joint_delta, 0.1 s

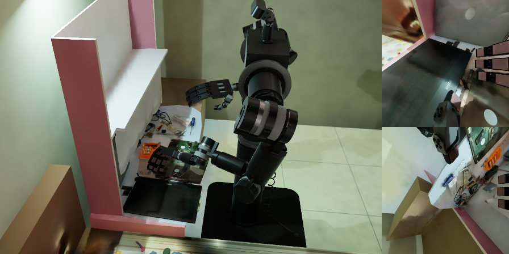R joints 68 -47 -121 -106 -136 31 130, 274 -423 177, 31 67 -67, 94 -34 9, 117, tips -36 85 166, 68 209 226, 63 236 201, 63 256 169. L joints 75 98 115 73 142 30 82, 438 123 53, -15 -37 -92, -99 5 14, 88, tips -28 -96 159, 6 -184 189, -3 -212 168, -3 -230 138. Camera 117 1550 1361, 12 -82 -56, -99 -14 0

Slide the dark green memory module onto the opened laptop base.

R500500500500500500500499t500500500i500500500m500500500r500500500 L499499503500496501502499t500500499i500500500m500500500r500500500
